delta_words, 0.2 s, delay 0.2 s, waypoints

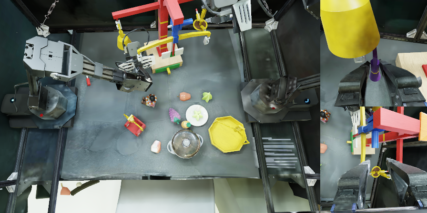R 127 416 396, -57 78 28, -28 -50 82, 27. L -127 723 475, -30 36 88, 95 2 32, 14. Camera 828, 0 96 29, 100 0 0

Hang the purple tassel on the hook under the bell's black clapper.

R right 0 tipaway 0 open 1 L left 6 up 2 near 4 tipnear 1 cw 1 tipleft 1 close 14
